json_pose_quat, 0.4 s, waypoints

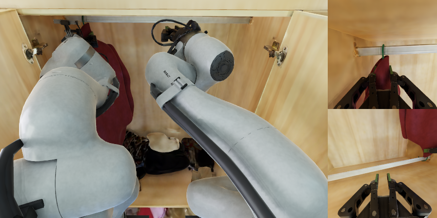R 405 -33 1022, 95 30 3, -30 95 0, 32. L 501 330 979, 98 0 18, 0 -100 -1, 41. Camera -310 0 1172, 81 0 -59, 0 -100 1
{"right": {"position": [0.405, -0.033, 1.022], "rotation": [0.711, -0.106, 0.687, 0.111], "gripper": 0.032}, "left": {"position": [0.501, 0.330, 0.979], "rotation": [0.003, -0.642, 0.001, -0.767], "gripper": 0.041}}

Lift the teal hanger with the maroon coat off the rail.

{"right": {"position": [0.405, -0.032, 1.022]}, "left": {"position": [0.501, 0.327, 0.979], "rotation": [-0.004, -0.641, 0.002, -0.768], "gripper": 0.040}}
